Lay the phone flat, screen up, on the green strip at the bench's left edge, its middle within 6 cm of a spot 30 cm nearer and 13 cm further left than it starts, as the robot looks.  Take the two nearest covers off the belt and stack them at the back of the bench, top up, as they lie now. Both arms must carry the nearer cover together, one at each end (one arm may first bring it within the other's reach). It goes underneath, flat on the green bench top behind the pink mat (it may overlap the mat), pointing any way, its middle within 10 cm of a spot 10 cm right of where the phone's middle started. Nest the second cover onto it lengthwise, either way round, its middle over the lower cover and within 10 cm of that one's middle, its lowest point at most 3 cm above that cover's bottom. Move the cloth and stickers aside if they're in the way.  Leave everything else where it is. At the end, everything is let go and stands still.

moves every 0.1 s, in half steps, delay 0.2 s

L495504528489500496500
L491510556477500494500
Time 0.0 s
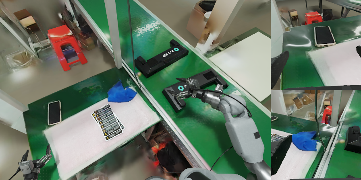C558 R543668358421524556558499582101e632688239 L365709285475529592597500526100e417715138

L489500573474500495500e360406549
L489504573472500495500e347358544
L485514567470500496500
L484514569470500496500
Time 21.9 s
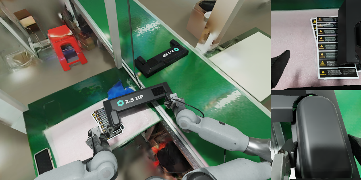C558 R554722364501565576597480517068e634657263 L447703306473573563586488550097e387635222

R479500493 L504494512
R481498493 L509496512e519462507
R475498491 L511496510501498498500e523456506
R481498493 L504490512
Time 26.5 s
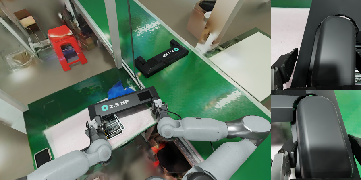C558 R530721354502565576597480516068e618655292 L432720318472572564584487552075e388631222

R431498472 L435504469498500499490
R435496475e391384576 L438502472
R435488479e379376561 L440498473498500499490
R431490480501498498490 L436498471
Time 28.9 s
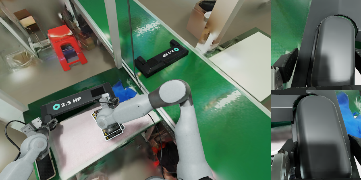C558 R452721366495567574594479526068e535624317 L358720322467574559579488560074e375643189

R437502540 L442500526500496500490
R440500538500498500490 L445502525
R439506540 L445508525
R439514540499498502490e463554504 L443514524500496500490
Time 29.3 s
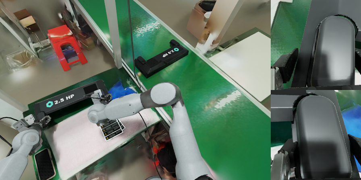C558 R440721372493567574594479528068e528631318 L347720326466574558578488562074e376644194

R444518538e466562505 L448518522e503522529
R456524529 L459522520e502524526
R464524525 L468526514500498500490
R475522523500500500490 L476524513
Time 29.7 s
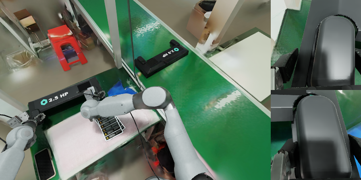C558 R428724378491567574593479530067e520638317 L336723330464574557577488563074e376646199

R482516521e489536502 L485520512501498498490
R487512519e492536504 L488516511
R489514513 L491514507
R492510512 L491510507
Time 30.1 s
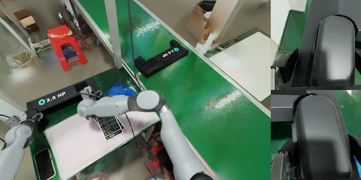C558 R423727381491567574593479531068e516643317 L332727332464574557576488564074e377649202

R493508513 L494508506
R495508513 L495508507
R495508513e499524502 L495510507
R497508514e503526503 L497510508
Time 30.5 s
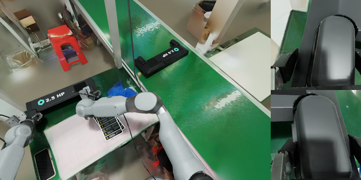C558 R420729382490567574593479531067e514647316 L330729332464574557576488564074e377650203

R501508509 L502506505
R506504508 L507504505
R507500509 L507500505
R507498509 L507500505
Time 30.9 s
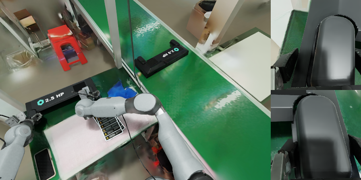C558 R419730382490567574593479531068e513650316 L328730333463574557576488564074e377650204

R507498509 L507500505
R507498509 L507500505
R507498509 L507500505
R506498508 L507500505
R506500508 L508500503
R506500506 L506502502
R506500506 L506502502
R504500506 L506502502
R504500506 L506500502
R504500506 L506500502
R504500506 L504500501
R504500506 L504502501
R505500504 L504502501
R505500504 L504500501
R503500503
R503500503
R503500503
R503500503
R503500503
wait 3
R502508501 L502508501
R502514501500498500490 L502514501
R502520501 L500516500499498502490
